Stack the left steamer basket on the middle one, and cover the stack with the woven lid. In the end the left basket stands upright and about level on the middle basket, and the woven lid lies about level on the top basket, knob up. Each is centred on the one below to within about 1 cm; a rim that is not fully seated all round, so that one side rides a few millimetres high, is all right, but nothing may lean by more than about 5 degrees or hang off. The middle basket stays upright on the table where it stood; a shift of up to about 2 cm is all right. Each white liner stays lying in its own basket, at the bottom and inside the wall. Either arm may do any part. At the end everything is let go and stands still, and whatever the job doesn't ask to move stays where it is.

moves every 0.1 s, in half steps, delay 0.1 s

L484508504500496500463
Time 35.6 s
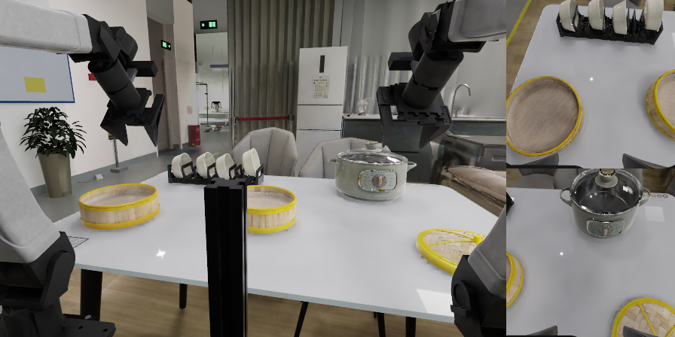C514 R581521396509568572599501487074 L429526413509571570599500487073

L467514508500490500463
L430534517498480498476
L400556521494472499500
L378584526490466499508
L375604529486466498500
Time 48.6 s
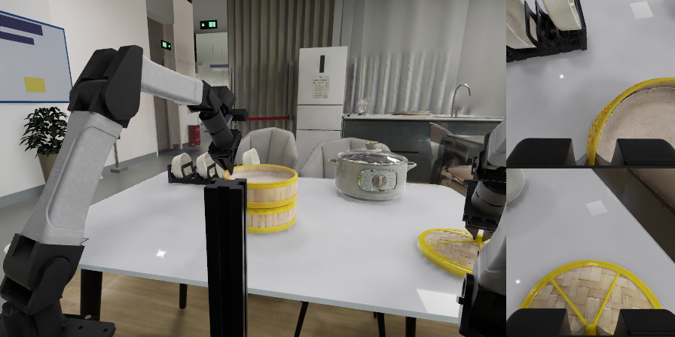C514 R620568380545562564582500442010 L481553448529578555590498456007

R498498500500500500491 L500508500498500500492
R498498500500500502491 L500506502
R498484500 L500504502
R498468500 L500506502
R496428503 L500506502
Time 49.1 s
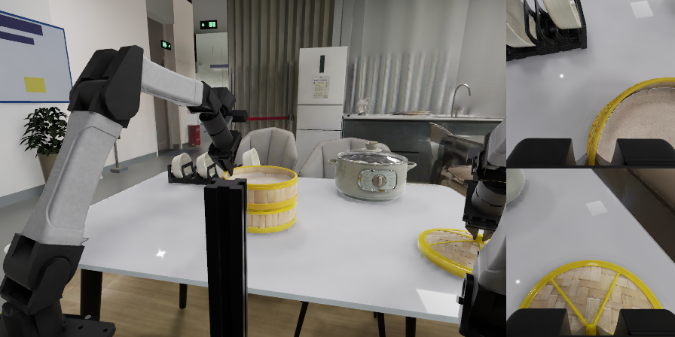C514 R620568380545562564582500442010 L481554448529578555590498456007

R495388505500496500491 L500506502
R480346517504484497491 L500506502498500502540
R465324523508472497491 L500506502498500502540
R424342532504462499491 L498494502498500502540
R386368539498454502491 L498480500498500502539
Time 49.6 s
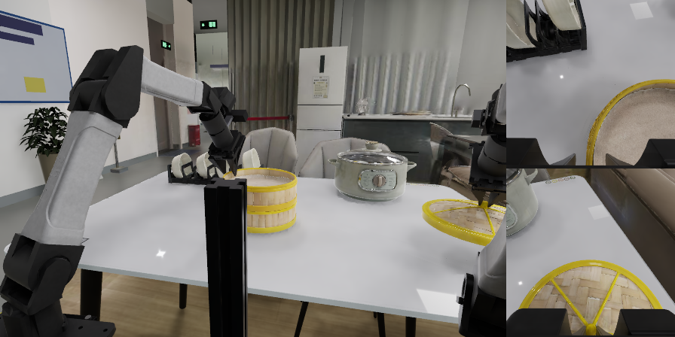C514 R620545383544560567584499446010 L481554448529578555590498456044

R353408546495450507491 L483450496496500503520
R343428547495452507491 L466430488494498503511
R343446549497456504491 L424432474491490505500
R348452555499462504491 L386444461487480508500
R357462561498468502491 L344458450485472508500
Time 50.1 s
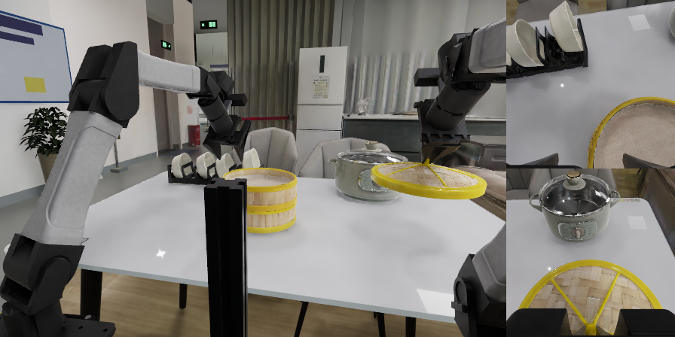C514 R590528395517560578598500479010 L480543450530575559590498457074

R363468565498472502491 L327454446489468508500
R364470567500472502491 L329464440489468506500
R362468569504472501491 L339478441489470506500
R360470571506472501491 L357494442489474506500
R358470573506470501491 L372504444487476506500
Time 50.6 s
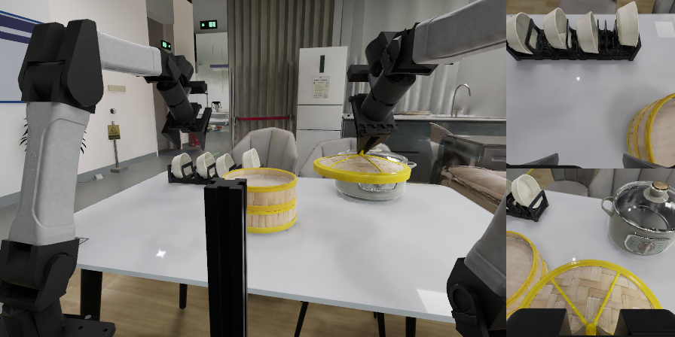C514 R559526407495563577600500507010 L450534446517575564597498477074

R357472578508470503491 L407506452489484506500
R355472580510468503491 L436502458491492505500
R355476580511466505491 L465502462491498505500
R351478580511464505491 L477500467490500503500
R359480575513464504491 L484500468490502503500
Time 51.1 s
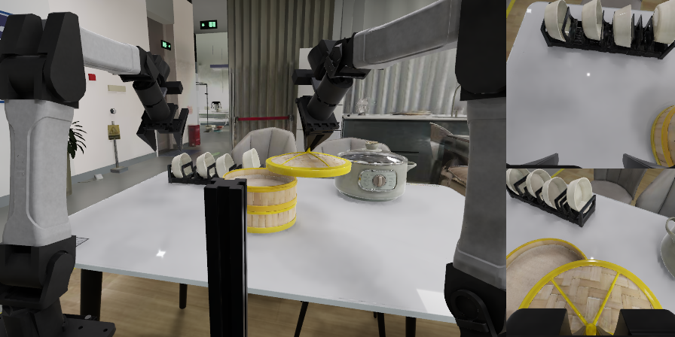C514 R531527421478564573596500529010 L436535443510576564599498487074

R363484565511464507491 L484500468491502505500
R386488550509472507491 L484500468491502505500
R405490541509478507491 L484500468493502505500
R435488527509486505491 L486500470492502503500
R452486517509490505491 L487498478494500503500
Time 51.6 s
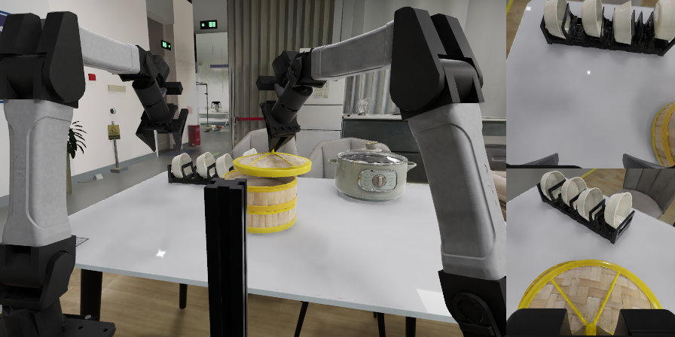C514 R510530432467563570590500543010 L435535441509577563599499487074

R465480513509492505491 L492502485
R471474512509494505491 L497508494
R474472514509494507491 L500508498
R475474511509494505491 L500506502
R475478509507494505491 L500504502
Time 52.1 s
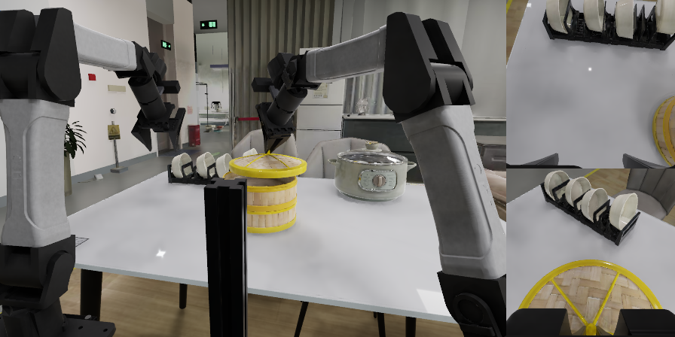C514 R508530432466563570590500544010 L434534439509579561599499487074

R475478509507494505491
R479482507507494505491
R484490502504496503491
R490494501
R495494505
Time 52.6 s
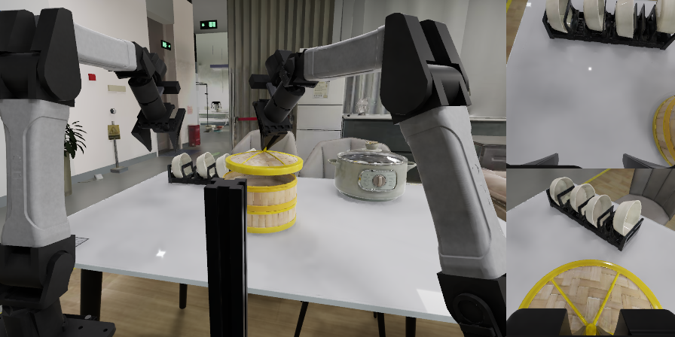C514 R505528433464561570589500546010 L434534439509579561599499487074

R499496504
R501496504
hold
hold
hold
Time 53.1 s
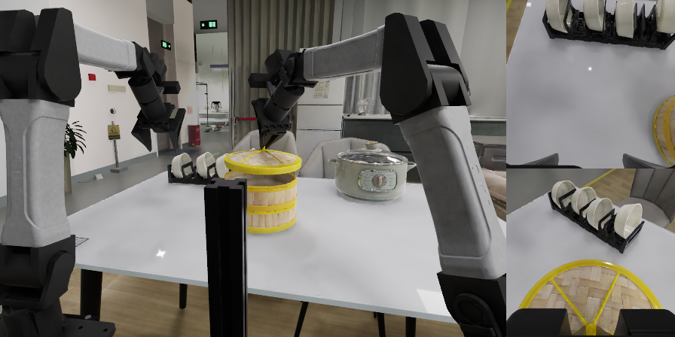C514 R505528433463560571589500546010 L434534439509579561599499487074

hold
R500504500
R498506502
R496514503498498498491
R493522505
R491532505
R489534506
R490534501498498498491
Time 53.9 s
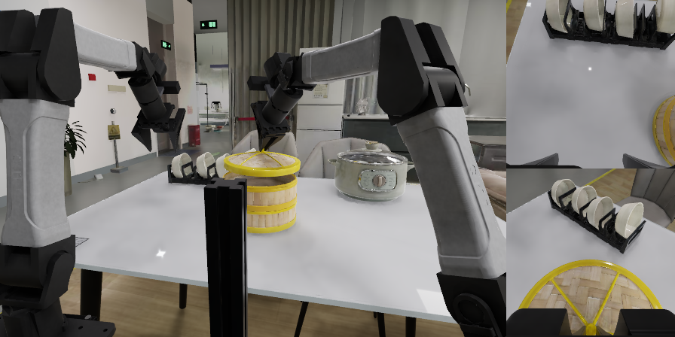C514 R504529435463560571588500547010 L434534439509579561599499487074

R492538499
R495542495494498497491
R497544492494498497491
R499538492494498497491
R499534492494500497491
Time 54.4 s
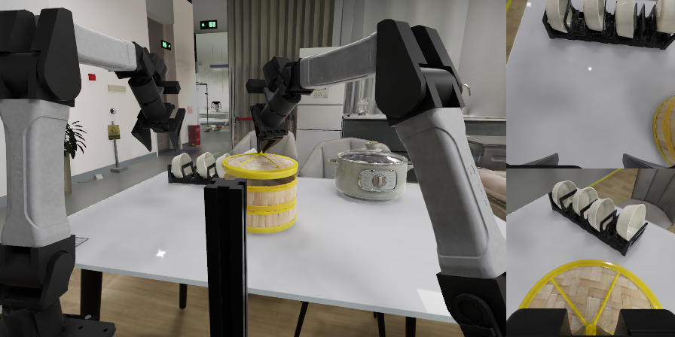C514 R503531436462559571588500547010 L434534439509579561599499487074

R499526492494500497491
R499524492494500497491
R499526492494500497491
R501524492494500497491
R501522492494500497491
R501520492
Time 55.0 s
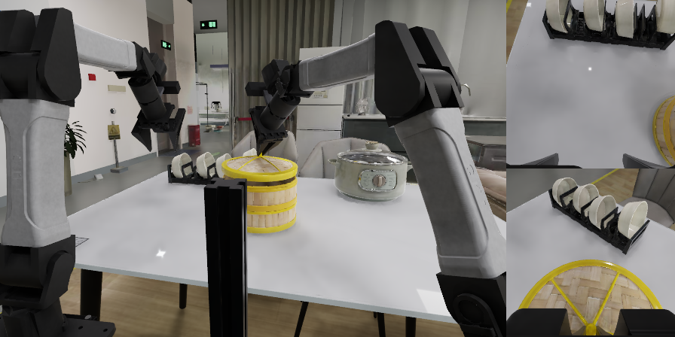C514 R503533436462560571588500548010 L434534439509579561599499487074

R503516494
R503512496
R504506497
R504502497
hold
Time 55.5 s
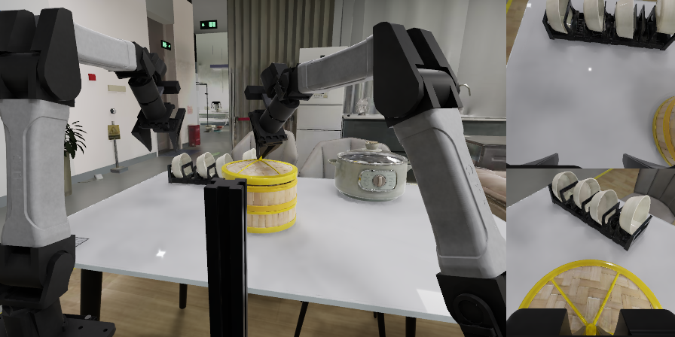C514 R502535435462561569588500548010 L434534439509579561599499487074

R504500497
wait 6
R500498500
R498500502
R498502502
R496504503
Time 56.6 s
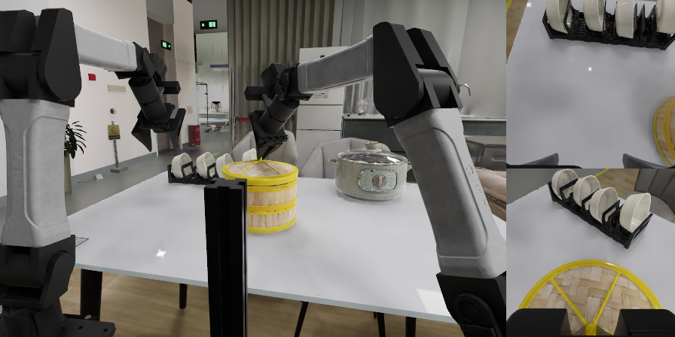C514 R503536435463562569588500548010 L434534439509579561599499487074

R496508503
R497510504498500500491
R497512504
R497510504
R497506504
R497502504
R497502504500500500540
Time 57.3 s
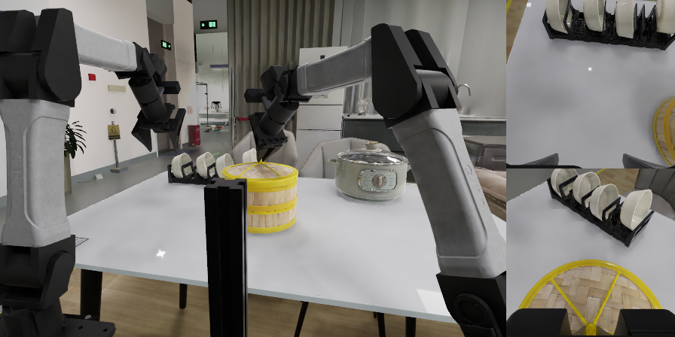C514 R503537435463563568588500548010 L434534439509579561599499487074

R497502504500500500540
R497502504500500500540
R497502504500500500538
R497500504500500500519
R497496504502500502510
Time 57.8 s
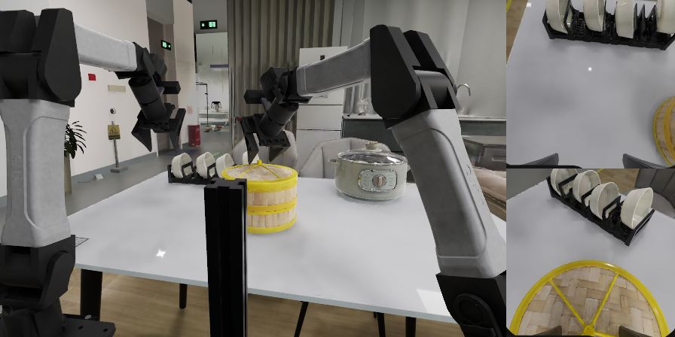C514 R503538435463564568588500548070 L434534439509579561599499487074

R498492502
R498490502
R498490502
R500478500
R500466498
R510438481
R521422461
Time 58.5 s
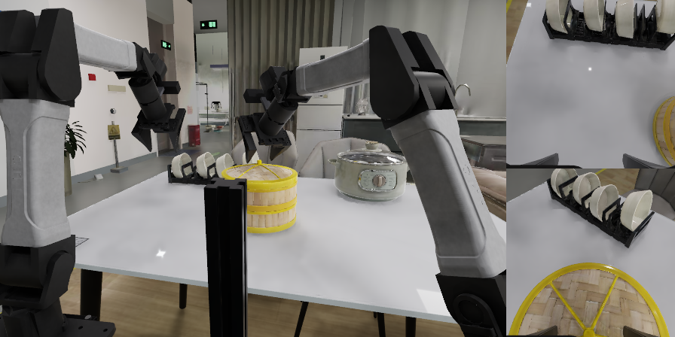C514 R502536436463562569588500548074 L434534439509579561599499487074

R540422424
R556412394
R563410381
R563426381
R548460409
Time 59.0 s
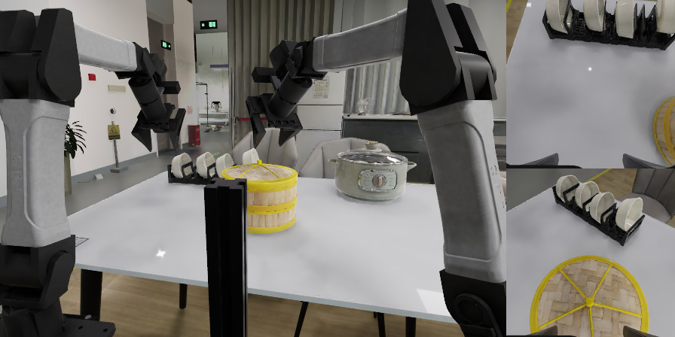C514 R508523424462561570588500548074 L434534439509579561599499487074

R535494433494500497500
R523514459491500495500
R516520468489500495500
R514512472491500495500
R513508476494500497500
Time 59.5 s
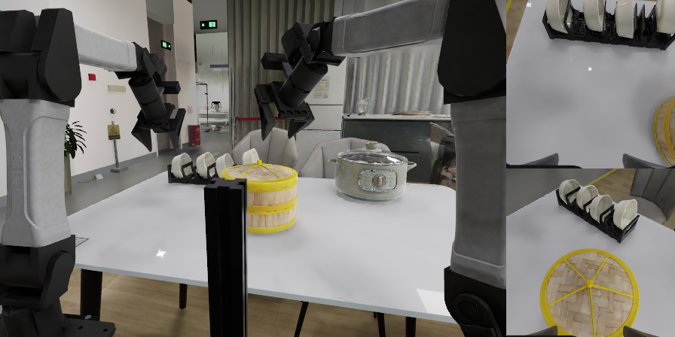C514 R512519416462561570588500548074 L434534439509579561599499487074

R511506476
R511504478
R511502480
R508498485
R505494489
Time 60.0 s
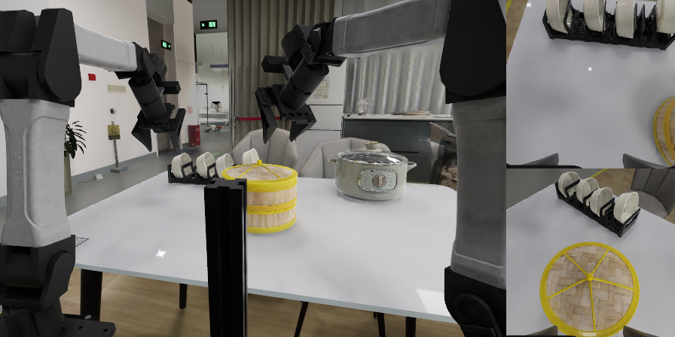C514 R513520414463563568588500548074 L434534439509579561599499487074

R501494496
hold
hold
hold
hold
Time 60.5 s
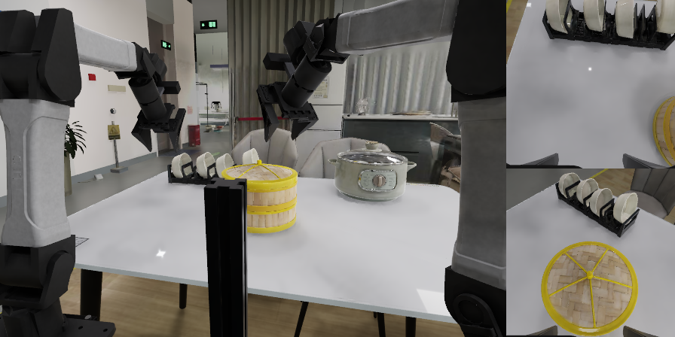C514 R514519413463563568588500548074 L434534439509579561599499487074

hold
hold
hold
hold
hold
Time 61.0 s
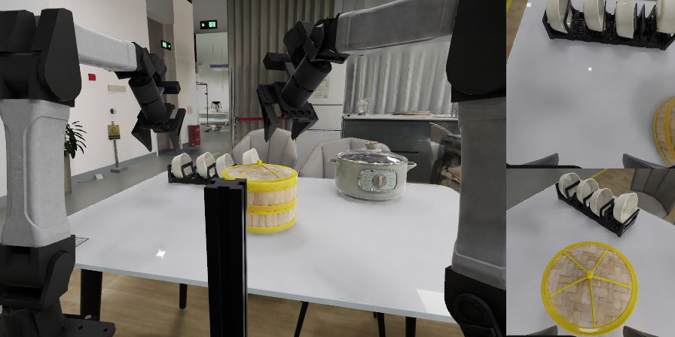C514 R514519413463563568588500548074 L434534439509579561599499487074

hold
hold
hold
hold
hold
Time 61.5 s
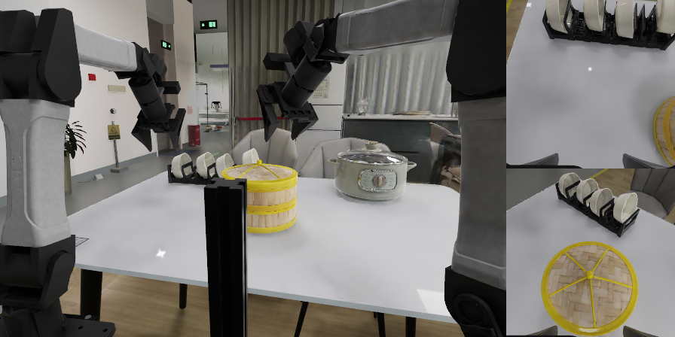C514 R514519413463563568588500548074 L434534439509579561599499487074

done
